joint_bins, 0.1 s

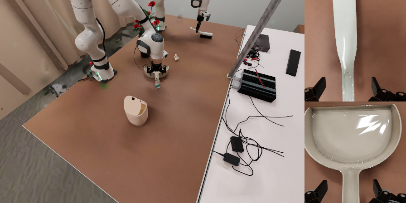R joints 13 10 3 -142 20 148 -120, 432 -371 65, -10 18 -98, 87 48 0, 88. L joints 5 12 -2 -140 0 152 -2, 486 553 60, 0 -1 -100, 9 -100 1, 87. Camera 816 -1084 770, -32 52 -79, 87 49 -3

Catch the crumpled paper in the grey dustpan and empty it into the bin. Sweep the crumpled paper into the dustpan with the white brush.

128 128 128 128 128 128 128 129 128 128 128 128 128 129 128 130
